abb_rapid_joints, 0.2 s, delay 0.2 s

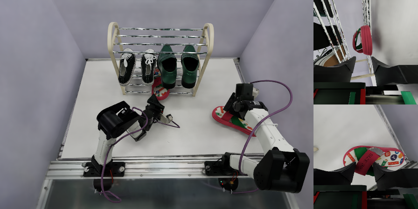R joints -6 68 46 -36 20 24, 268 -374 111, 47 -38 -79, -59 -81 4, 59. L joints -46 119 32 78 -20 88, 374 54 69, 89 -42 -16, -13 9 -99, 53. Camera -115 41 855, 50 0 -86, -1 -100 0
T_ROB_R: MoveAbsJ [-5.5,67.7,46.5,-35.8,19.7,24.0], vmax, fine, tool0;
T_ROB_R: g_MoveTo 59.0;
T_ROB_L: MoveAbsJ [-45.6,119.3,32.2,77.7,-20.1,88.3], vmax, fine, tool0;
T_ROB_L: g_MoveTo 53.0;

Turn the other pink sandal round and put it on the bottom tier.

T_ROB_R: MoveAbsJ [-4.0,65.1,46.5,-35.2,17.9,21.9], vmax, fine, tool0;
T_ROB_R: g_MoveTo 18.7;
T_ROB_L: MoveAbsJ [-47.3,113.8,28.9,72.5,-21.0,86.1], vmax, fine, tool0;
T_ROB_L: g_MoveTo 53.5;
